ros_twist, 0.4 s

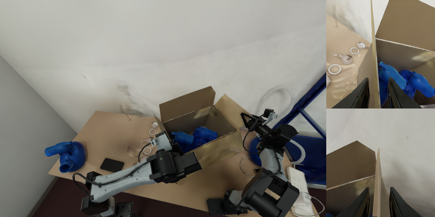R 364 -445 349, 92 39 5, 38 -86 -34, 28. L 221 -6 348, 90 3 -44, 22 -89 40, 27. Camera -69 9 880, 69 0 -72, -4 -100 -3

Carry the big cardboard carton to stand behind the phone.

right_twist: {linear: {x: 0.000, y: 0.000, z: -0.001}, angular: {x: 0.02, y: 0.01, z: 0.00}}
right_gripper: {position: 0.000}
left_twist: {linear: {x: 0.001, y: 0.000, z: 0.001}, angular: {x: -0.01, y: -0.02, z: 0.00}}
left_gripper: {position: 0.000}
